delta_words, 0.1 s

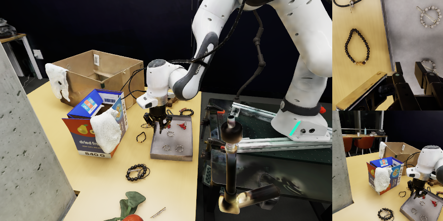R -40 598 693, -2 100 2, 97 2 -24, 26. Camera 683, 0 57 82, 100 0 0

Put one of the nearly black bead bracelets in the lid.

R left 39 down 2 away 13 tipnear 1 ccw 2 tipright 2 close 1
